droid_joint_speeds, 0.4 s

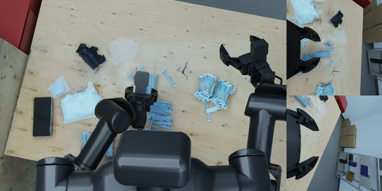R joints 10 -15 -16 -118 0 46 33, 482 -335 224, 79 22 -57, 27 -96 1, 105. L joints 4 9 -33 -110 50 58 55, 330 14 93, 47 -7 -88, -14 -99 1, 71. Camera 87 19 1496, 16 -1 -99, -4 -100 0

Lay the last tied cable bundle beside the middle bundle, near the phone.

[0.00, 0.00, 0.00, 0.00, 0.00, 0.00, 0.00, 0.00, -0.36, -0.07, -0.25, 0.38, 0.17, -0.23, 0.11, 0.32]
